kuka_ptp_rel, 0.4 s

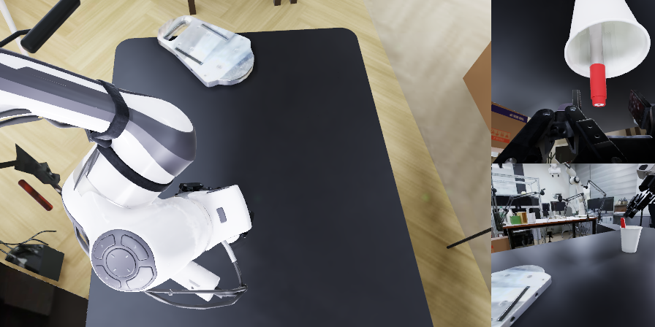R joints 7 21 -7 -120 64 144 -108, 636 66 159, 31 49 -82, -83 56 2, 53. Camera 649 -196 836, 3 45 -89, 100 -7 0

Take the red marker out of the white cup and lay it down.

PTP_REL {A1 0.10, A2 2.95, A3 1.30, A4 1.96, A5 1.32, A6 1.42, A7 -0.60}
GRIP(48.4)
